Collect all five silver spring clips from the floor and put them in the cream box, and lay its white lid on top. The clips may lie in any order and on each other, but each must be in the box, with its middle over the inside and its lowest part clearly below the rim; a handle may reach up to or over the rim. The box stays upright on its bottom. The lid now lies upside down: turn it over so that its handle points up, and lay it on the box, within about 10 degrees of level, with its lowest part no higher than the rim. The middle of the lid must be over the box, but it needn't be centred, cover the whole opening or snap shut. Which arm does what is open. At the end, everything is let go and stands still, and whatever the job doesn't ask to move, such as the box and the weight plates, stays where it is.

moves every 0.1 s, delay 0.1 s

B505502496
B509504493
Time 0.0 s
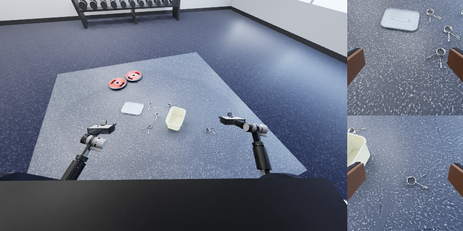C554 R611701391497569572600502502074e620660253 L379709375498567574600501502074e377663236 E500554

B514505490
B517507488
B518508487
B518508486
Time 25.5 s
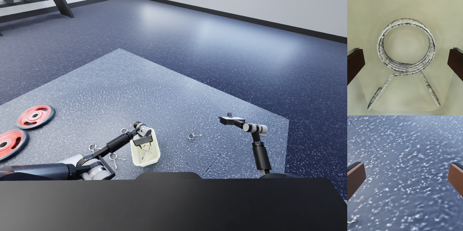C554 R612703394497569572600502503074e623662256 L449749345505599488595499533075e406652283 E500554

L501455500
L500452501e486502502
L500450501e486499506
L489454498501498501500
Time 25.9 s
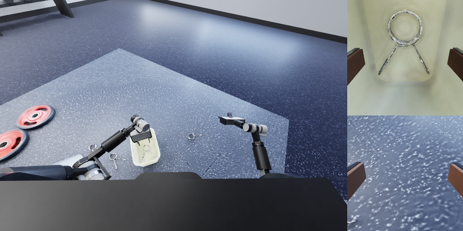C554 R612703394497569572600502503074e623662256 L449727344505599488595499533075e401653281 E500554

L479459495501496501500
L465477491501492500500
L454493488502488501500
L450499486502488502500
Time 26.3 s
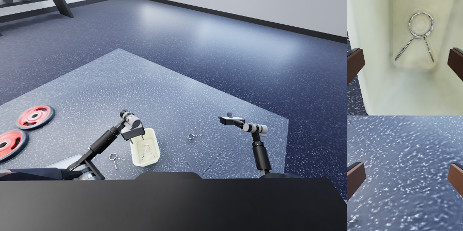C554 R612703394497569572600502503074e623662256 L434715341505599490590500544075e392656275 E500554

L450500486502489501500
L449503486502488502500
L450506486502487502500
L452512486502487502500
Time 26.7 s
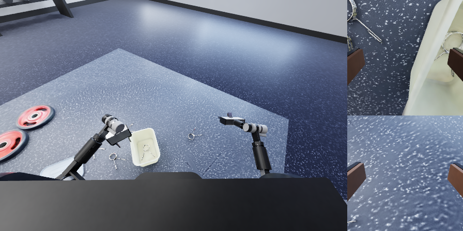C554 R612703394497569572600502503074e623662256 L412716334504600495580500560075e380660263 E500554

L452517486502488502500
L456525487501488502500
L461533488501488502500
L465538488502488502500
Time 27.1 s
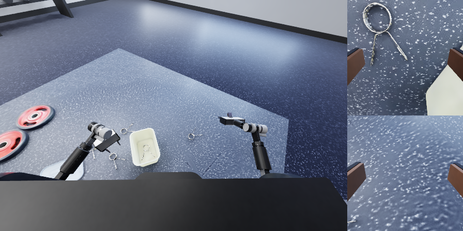C554 R612703394497569572600502503074e623662256 L393727329502600498567500574075e372662251 E500554

L468541489502488502500
L478542491500492501500
L486542494499497500500e504502493
L493532497
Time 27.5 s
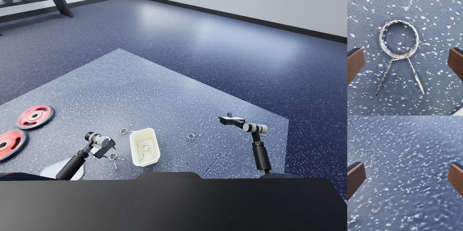C554 R612703394497569572600502503074e623662256 L383745326500600500558500582075e371663244 E500554

L498522498
L499511499
hold
hold
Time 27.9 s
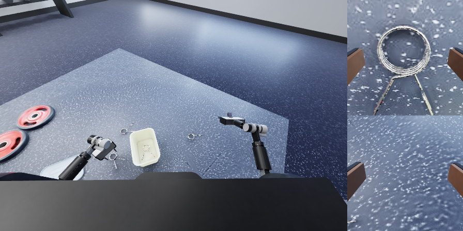C554 R612703394497569572600502503074e623662256 L383751326500600500557500582075e372663243 E500554

hold
L501505498
L502509497501499500500
L501512498
L500514499
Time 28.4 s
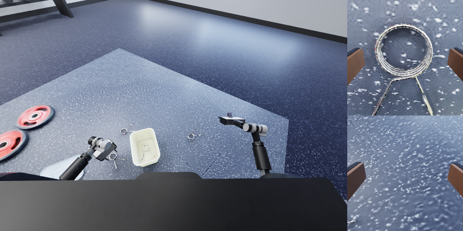C554 R612703394497569572600502503074e623662256 L383754325500600501557499582075e373663243 E500554

L500512500
L500511500
L500506500500500500460
L500501500500500500460
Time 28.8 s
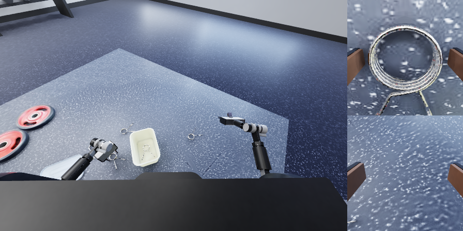C554 R612703394497569572600502503074e623662256 L383758325500600501557499582059e373663243 E500554

L500501500500501500460
L500501500500501500460
L500500500500500500460
hold
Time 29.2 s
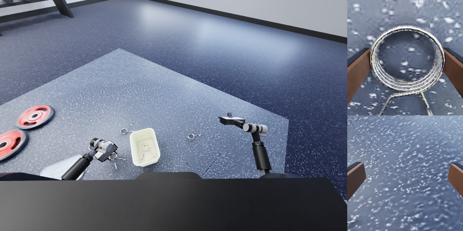C554 R612703394497569572600502503074e623662256 L383758325500600501557499582059e373663243 E500554

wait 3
L500487500
L500474500
L504463501500503500490
L507454501500506500490
L509451502501508500490
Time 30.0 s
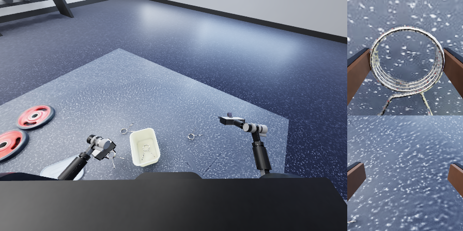C554 R612703394497569572600502503074e623662256 L384742325500600500561500579059e371663243 E500554

L510450503501509500490
L517453505500510500490
L523456506500511500490
L534465508501511500490e519502517
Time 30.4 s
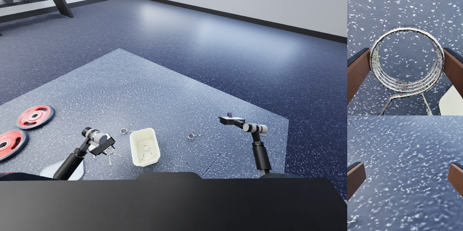C554 R612703394497569572600502503074e623662256 L392721326500600500573500569059e372662247 E500554

L543473509501511500490e527502519
L549483509500511499490
L551491510500511500490
L551494510500510500490
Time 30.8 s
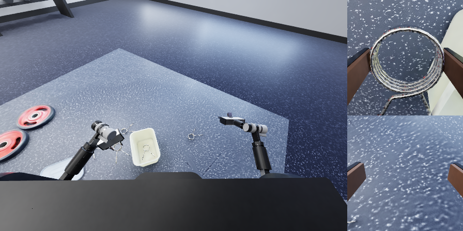C554 R612703394497569572600502503074e623662256 L412713330499600500583500555059e382662256 E500554

L551496510501509499490
L551497509501509500490
L551497509500509500490e533495519
L551501509500510500490
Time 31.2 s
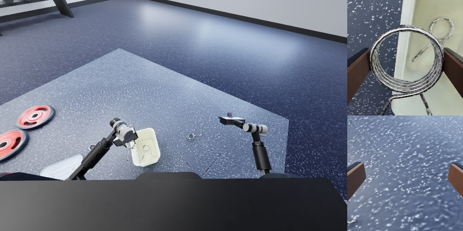C554 R612703394497569572600502503074e623662256 L435712335500600501590500543059e394661265 E500554

L550505509500511500490
L536523507500507500490
L522541504
L509548500e497499504
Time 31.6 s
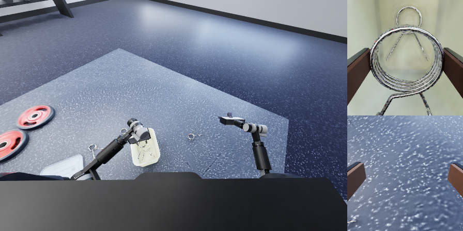C554 R612703394497569572600502503074e623662256 L451722338500600501594499533059e402659270 E500554

L501551499e492500504
L498547500
L499542499
L499531499
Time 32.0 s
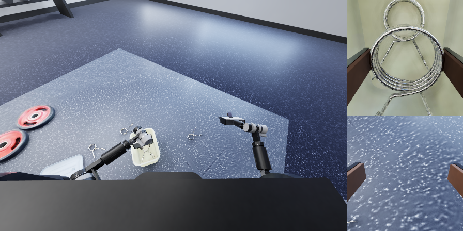C554 R612703394497569572600502503074e623662256 L452743338500600501594499533059e401658271 E500554

L499521499
L499517500e497498508
L499514500e495497509
L499507501500501500516
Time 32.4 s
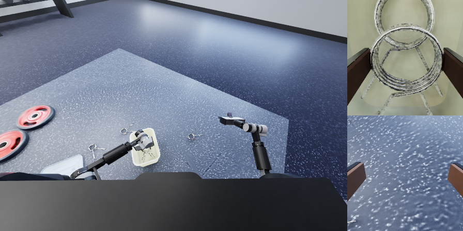C554 R612703394497569572600502503074e623662256 L452751338500600501594500533059e401658272 E500554

L500501500500501500516
L500500500500500500509
hold
hold
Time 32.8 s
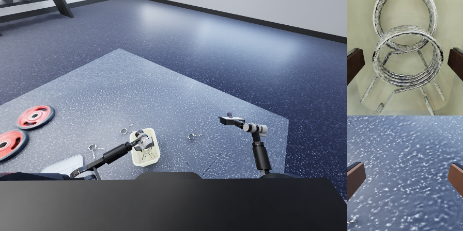C554 R612703394497569572600502503074e623662256 L452751338500600501595500532075e401658273 E500554

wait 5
L500488500
L500476500
L500463500
L500452500
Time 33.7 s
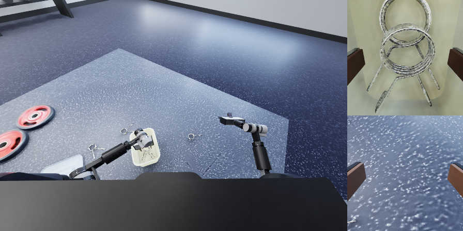C554 R612703394497569572600502503074e623662256 L451741338500600500595500533075e399658273 E500554

L500449501
L499448501
L482459503500497500500
L465471504500494500500e475501501
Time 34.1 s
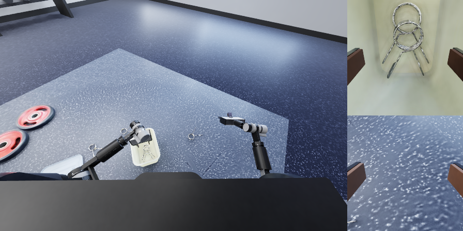C554 R612703394497569572600502503074e623662256 L448719338500600500594500535075e395658273 E500554

L454485504501493500500e468502496
L448496505501492500500
L446501504500492500500
L446503504500492500500
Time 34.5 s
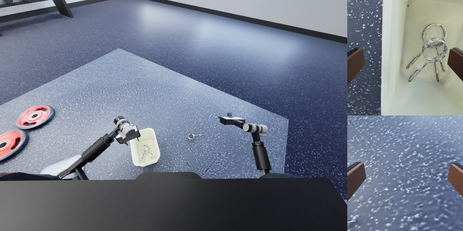C554 R612703394497569572600502503074e623662256 L426715339500600501589500546075e382658270 E500554

L447506504499492500500
L447509504499492500500
L447511503500492500500e478500486
L448513503500492500500e480500486
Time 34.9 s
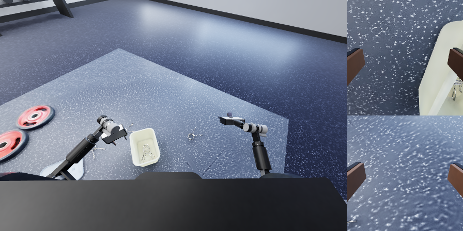C554 R612703394497569572600502503074e623662256 L402719341500600500582499557075e370658265 E500554

L449515503500491501500
L448515503500492501500
L448515503500492500500
L448515503500492500500
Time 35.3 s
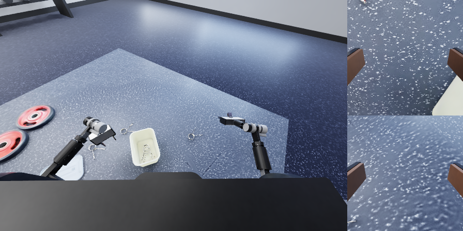C554 R612703394497569572600502503074e623662256 L379726342500600501574499567075e361657261 E500554

L449515503499492500500
L449515503499492500500
L448515504500492500500
L448515503500492501500
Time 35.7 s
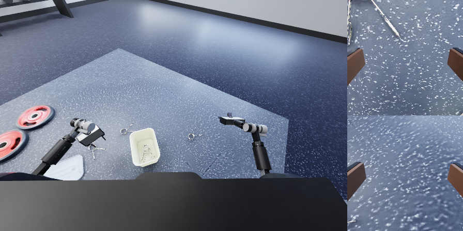C554 R612703394497569572600502503074e623662256 L356733343501600500565500576075e353654260 E500554

L449515503500492501500e490494505
L450516504500491500500e492493508
L462525503500493500500
L472532502500496500500
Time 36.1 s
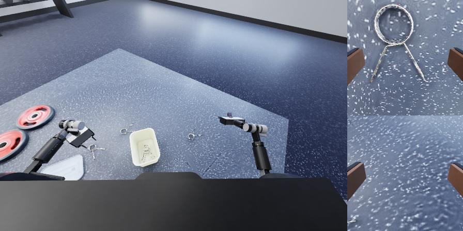C554 R612703394497569572600502503074e623662256 L336742345500600501555500583075e349651263 E500554

L486527500
L497521500
L501511500
hold
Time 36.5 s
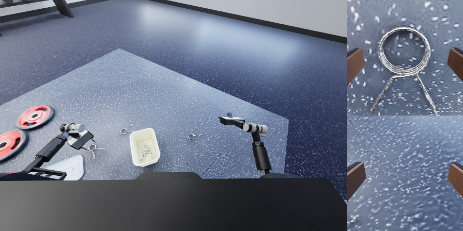C554 R612703394497569572600502503074e623662256 L332751345500600500554500584075e349650266 E500554

hold
hold
L501505498
L502510496
L501512497
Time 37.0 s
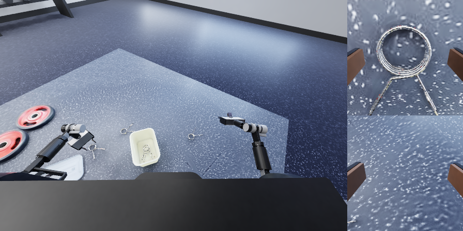C554 R612703394497569572600502503074e623662256 L333753344500600501554500584075e350650267 E500554

L500513499
L500512500
L500512500
L500506500500501500460
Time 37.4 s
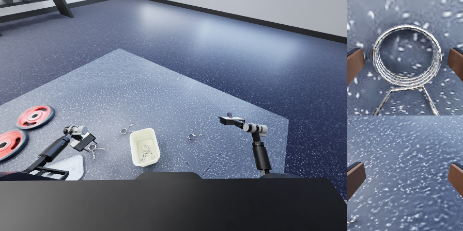C554 R612703394497569572600502503074e623662256 L333758344500600500554500584075e351650268 E500554

L501501500500501500460
L500500500500500500460
L500500500500500500460
L500500500500500500460
